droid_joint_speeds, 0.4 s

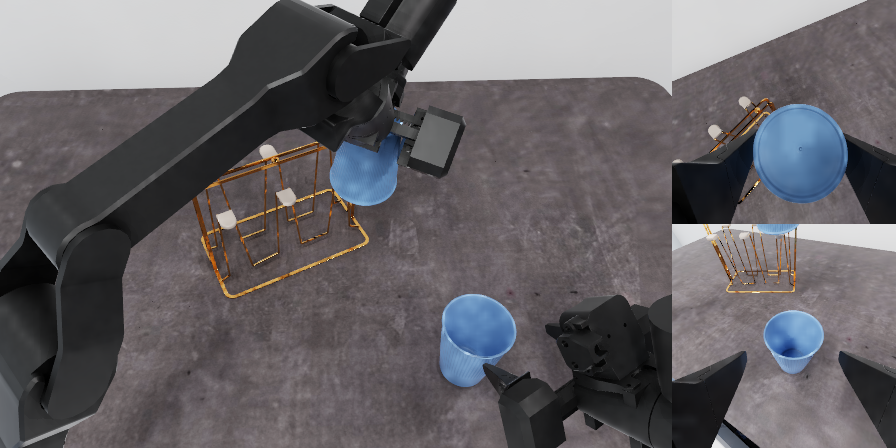R joints 30 30 25 -30 -1 2, 202 -184 145, 69 43 -59, 50 -86 -5, 86. L joints -46 124 133 -61 -21 -13, 420 -37 255, 65 -17 -74, -38 -92 -12, 63. Camera -35 15 623, 65 -2 -76, -3 -100 0

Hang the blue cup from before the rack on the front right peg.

[0.02, -0.08, -0.02, -0.16, 0.04, -0.08, 0.00, 0.00, 0.00, 0.00, 0.00, 0.00, 0.00, 0.49]
